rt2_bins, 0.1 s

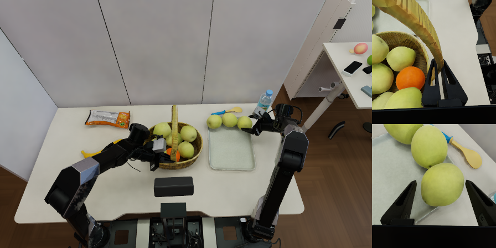R 468 -362 62, 54 62 -57, 79 -60 9, 83. L 235 10 152, -3 -86 -50, -100 3 0, 8. Camera -137 -23 941, 57 -3 -82, -4 -100 1

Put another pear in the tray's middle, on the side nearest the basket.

0 130 140 135 119 123 140 37 128 128 128 128 128 128 255
